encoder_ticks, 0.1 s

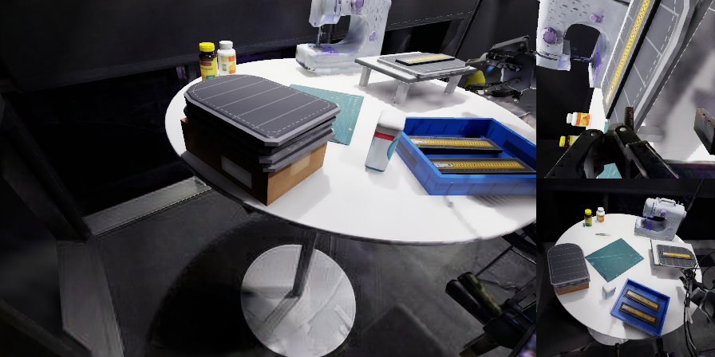R joints -45 21 8 -136 127 128 94, 565 -259 91, 94 11 -33, -28 -32 -90, 58. Camera 289 508 273, 64 -44 -63, -54 -84 4
1538,2285,2139,506,3490,3506,3122,58

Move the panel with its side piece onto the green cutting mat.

1544,2282,2167,502,3621,3537,3172,58
